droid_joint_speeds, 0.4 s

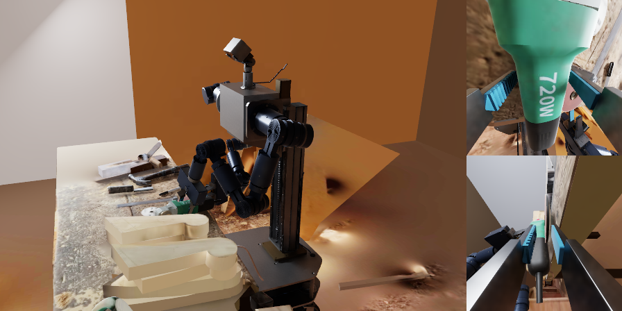R joints 79 -93 11 62 -117 -63 29, 302 -9 20, 91 41 0, 0 0 -100, 21. L joints -104 -96 148 -123 -10 113 -80, 415 132 47, 17 -34 -92, 21 -90 37, 70. Torso joints 529. Base. Camera 830 1748 886, -34 -87 -34, -93 37 0

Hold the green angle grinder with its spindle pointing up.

[0.00, 0.00, 0.00, 0.00, 0.00, 0.00, 0.00, 0.78, 0.08, 0.00, -0.02, -0.06, 0.04, -0.02, 0.06, 0.06, 0.000, 0.000, 0.000, -0.003]
